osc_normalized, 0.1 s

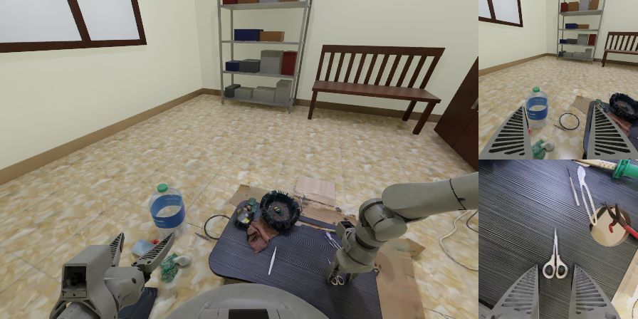R 373 -328 16, 5 0 -100, 3 -100 0, 63. L 341 254 294, 94 -1 -34, 0 -100 3, 119. Base. Camera 37 26 727, 84 -1 -55, -1 -100 1

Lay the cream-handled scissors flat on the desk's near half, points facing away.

[0.003, 0.001, 0.001, 0.001, -0.004, 0.000, 0.02, 0.000, 0.000, 0.000, 0.000, 0.000, 0.000, -0.98, 0.000, 0.000, 0.000]
